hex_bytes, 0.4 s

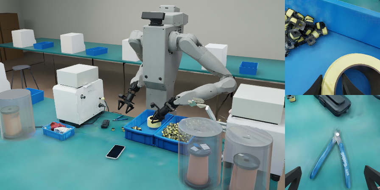R -157 853 1980, -46 77 -45, -69 0 72, 89. L 74 847 1768, -70 72 6, 9 0 100, 28. Camera 923, 0 34 94, 100 0 0

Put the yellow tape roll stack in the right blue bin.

80080080080080080000478980B8797FE7F67FEFFF
